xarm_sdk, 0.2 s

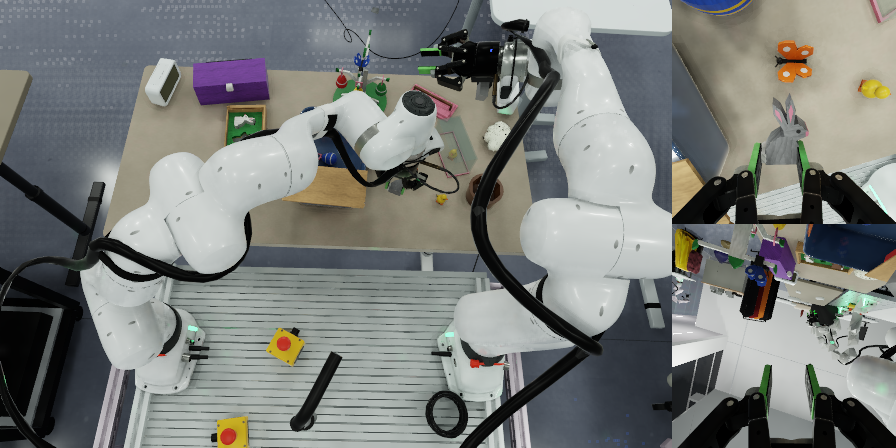R 567 -221 349, 19 94 -28, -96 11 -26, 39. L 376 -185 89, 0 0 -100, -35 -94 -1, 40. Camera -184 -23 1149, 39 0 -92, 3 -100 2
right.set_servo_cartesian([566.9, -220.7, 348.8, -137.1, 67.2, -56.2])
right.set_gripper_position(374)
left.set_servo_cartesian([375.8, -185.2, 88.5, -179.7, -0.1, -20.6])
left.set_gripper_position(381)

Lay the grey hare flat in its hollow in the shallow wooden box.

right.set_servo_cartesian([566.8, -220.8, 348.9, -137.2, 67.2, -56.2])
right.set_gripper_position(375)
left.set_servo_cartesian([389.0, -148.5, 128.7, -179.6, 0.4, -10.6])
left.set_gripper_position(0)
